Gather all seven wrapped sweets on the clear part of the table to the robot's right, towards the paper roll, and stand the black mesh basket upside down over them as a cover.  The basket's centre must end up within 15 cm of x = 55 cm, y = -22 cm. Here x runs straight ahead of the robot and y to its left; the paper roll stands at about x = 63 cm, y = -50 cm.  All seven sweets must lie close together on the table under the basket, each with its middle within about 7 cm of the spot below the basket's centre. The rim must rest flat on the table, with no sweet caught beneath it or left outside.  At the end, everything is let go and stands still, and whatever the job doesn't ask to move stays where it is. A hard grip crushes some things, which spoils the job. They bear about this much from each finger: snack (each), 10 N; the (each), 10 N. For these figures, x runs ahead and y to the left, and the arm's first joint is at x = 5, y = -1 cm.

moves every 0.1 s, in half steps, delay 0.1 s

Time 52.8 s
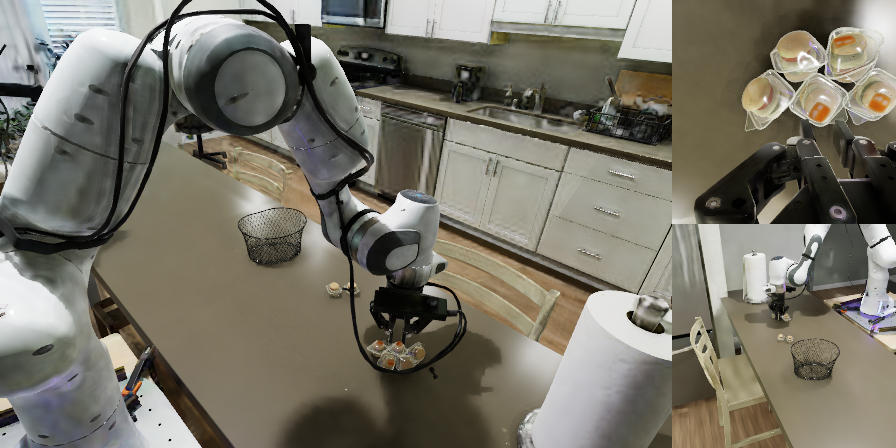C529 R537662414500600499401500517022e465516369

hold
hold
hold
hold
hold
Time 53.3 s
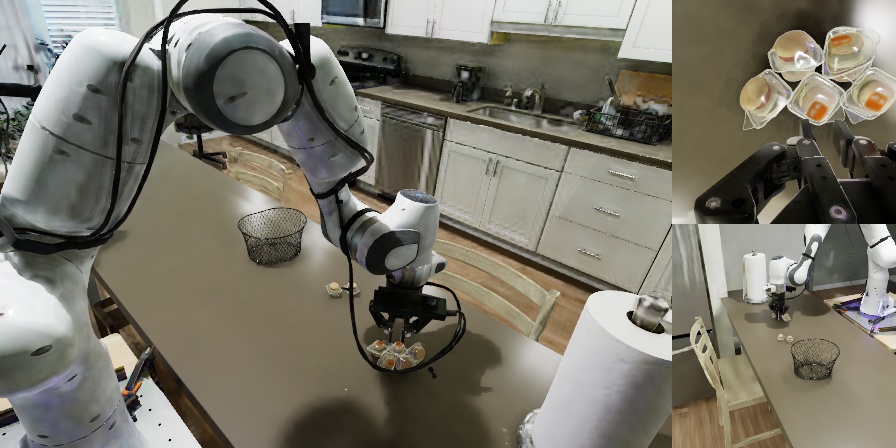C529 R537661414500600500401500517022e465516368

hold
hold
R501478507
R502454512
R486424540500490500500
R468404563499484502500
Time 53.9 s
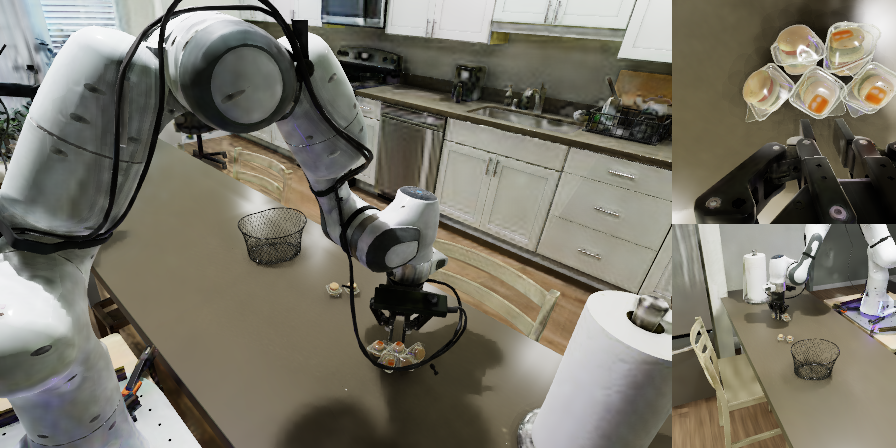C529 R538658416501600501401501515022e463515369

R437424597499478504500
R413454618497474503500
R399486632495472502500
R394506634495474502500
R397512633493476501500
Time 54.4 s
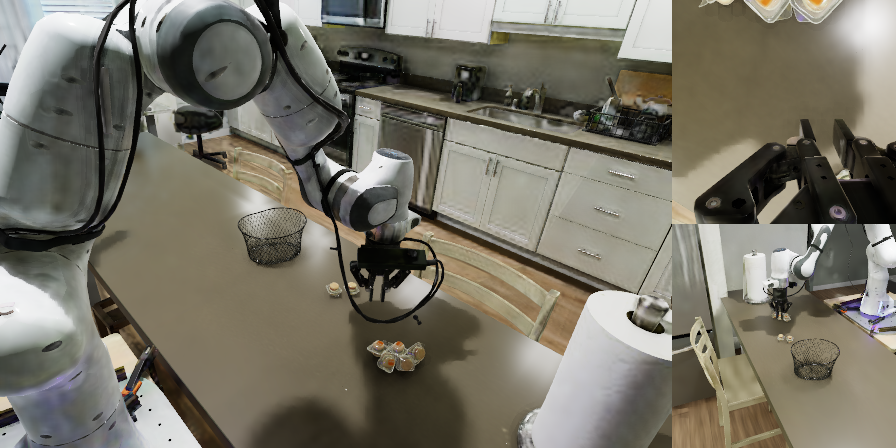C529 R525648437500600503400500500022e457511371

R406516632491476501500
R417518630491478501500
R425520632492478499500
R446520608492484499500
R463520586492488499500
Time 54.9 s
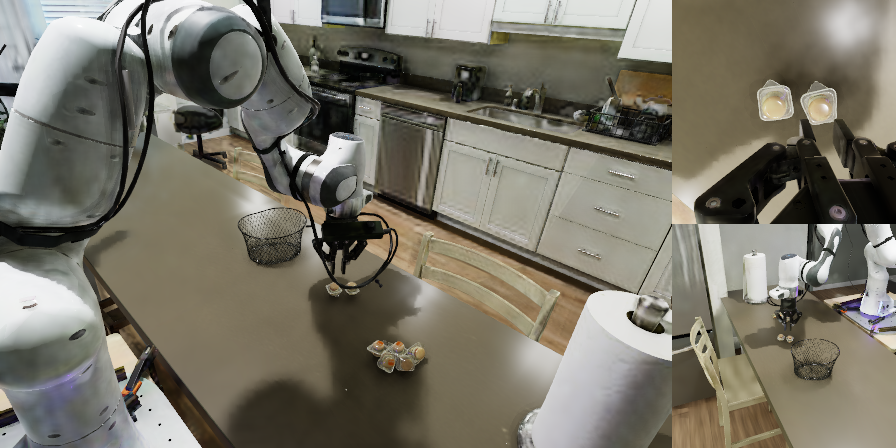C529 R502648464499600503402500481022e452513380

R490518552492494499500
R507516526492500499500
R517514511494502498500
R517512505494504498500
R516512504493504497500
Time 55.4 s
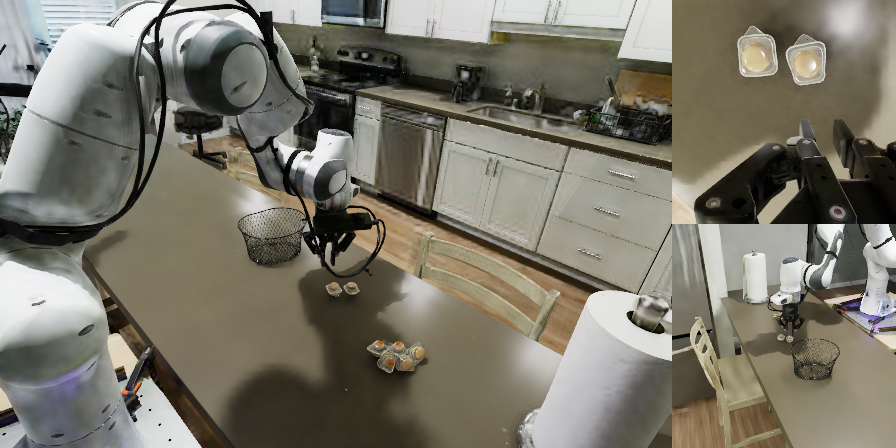C529 R499649470498600503403499477022e452515384

R516512504493504497500
R514512503494502500500
R509510504
R506506502
hold
